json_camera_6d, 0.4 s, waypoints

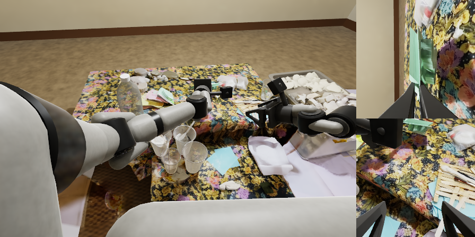R 272 -29 624, -51 -14 85, 82 -40 42, 66. L 116 -135 753, 25 -39 89, 6 92 39, 5. Base. Camera 631, 1 -69 -72
{"right": {"position": [0.272, -0.029, 0.624], "rotation": [-0.281, -0.908, -0.311, 0.816, -0.397, 0.421], "gripper": 0.066}, "left": {"position": [0.116, -0.135, 0.753], "rotation": [0.967, 0.039, -0.250, 0.063, 0.920, 0.386], "gripper": 0.005}, "base": [0.000, 0.000, 0.000]}

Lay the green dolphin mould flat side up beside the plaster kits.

{"right": {"position": [0.272, -0.029, 0.625], "rotation": [-0.282, -0.907, -0.312, 0.816, -0.398, 0.420], "gripper": 0.066}, "left": {"position": [0.130, -0.132, 0.771], "rotation": [0.970, 0.157, -0.188, -0.056, 0.890, 0.453], "gripper": 0.000}, "base": [0.000, 0.000, 0.000]}
